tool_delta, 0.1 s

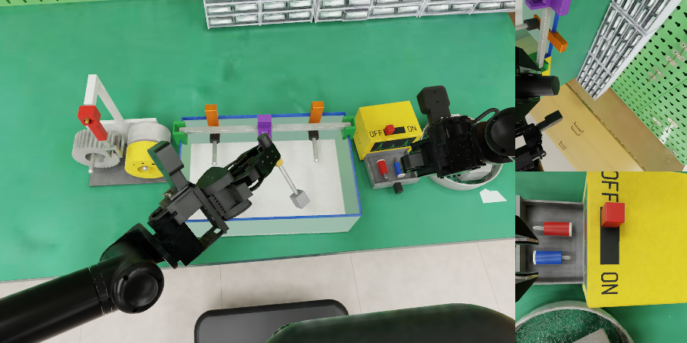R 360 789 376, -4 97 25, 99 0 15, 28. L 18 594 310, 69 5 72, 52 -73 -45, 20. Camera 862, 0 91 42, 100 0 0

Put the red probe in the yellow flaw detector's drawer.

R500500500500500500501 L497503501512498487480
